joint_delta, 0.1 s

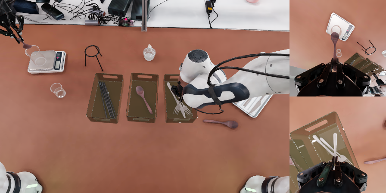R joints 25 22 12 -126 -9 147 65, 437 -198 57, -1 -2 -100, -38 -92 2, 7. L joints 17 32 -14 -71 -3 81 -28, 606 566 289, -34 -23 -91, 53 -85 1, 15. Camera -5 5 961, 45 -1 -89, 1 -100 2

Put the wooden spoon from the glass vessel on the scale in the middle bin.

R505536495522496523507493 L497512501519501489492486
